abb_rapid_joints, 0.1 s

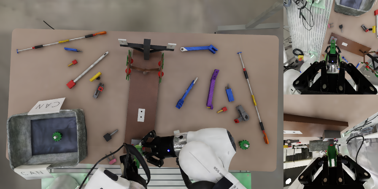R joints 59 -10 -16 -152 89 133 49, 253 21 97, -22 83 -51, -97 -25 0, 27. L joints 17 -38 -52 -114 -30 88 -131, 254 26 304, 0 0 -100, 97 24 0, 42. Camera 455 -8 852, 2 2 -100, -1 -100 -2
T_ROB_R: MoveAbsJ [59.3,-10.5,-15.9,-152.2,88.7,133.0,48.9], vmax, fine, tool0;
T_ROB_R: g_MoveTo 27.3;
T_ROB_L: MoveAbsJ [16.9,-38.2,-52.3,-113.6,-29.9,88.4,-131.4], vmax, fine, tool0;
T_ROB_L: g_MoveTo 41.9;

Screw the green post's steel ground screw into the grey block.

T_ROB_R: MoveAbsJ [59.2,-9.4,-16.1,-152.0,89.9,132.4,47.3], vmax, fine, tool0;
T_ROB_R: g_MoveTo 0.0;
T_ROB_L: g_MoveTo 42.1;
